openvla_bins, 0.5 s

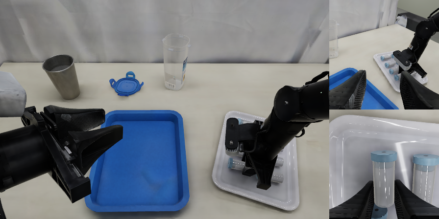R 198 136 535, -12 67 74, 22 -70 67, 22. L -83 22 302, 73 -26 63, 67 44 -60, 40. Camera 506, 1 -68 -73

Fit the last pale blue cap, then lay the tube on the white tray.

128 128 128 128 128 128 0 128 128 128 128 128 128 104
